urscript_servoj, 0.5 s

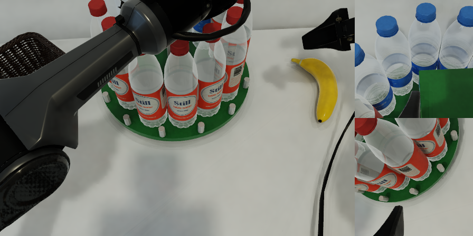R joints -13 84 -69 43 67 -46, 349 -225 251, 43 52 -73, 43 -83 -34, 100. L joints -51 118 -116 51 68 -68, 456 23 281, 81 15 -57, 18 -98 -1, 84. Camera -8 10 587, 54 3 -84, -1 -100 -4
servoj([-0.2196, 1.4614, -1.2078, 0.7427, 1.1708, -0.7986]) # right
rq_move(0) # right
servoj([-0.8860, 2.0608, -2.0183, 0.8949, 1.1785, -1.1852]) # left
rq_move(41) # left

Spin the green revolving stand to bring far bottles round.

servoj([-0.8877, 2.0698, -2.0317, 0.9180, 1.1950, -1.2096]) # left
rq_move(39) # left
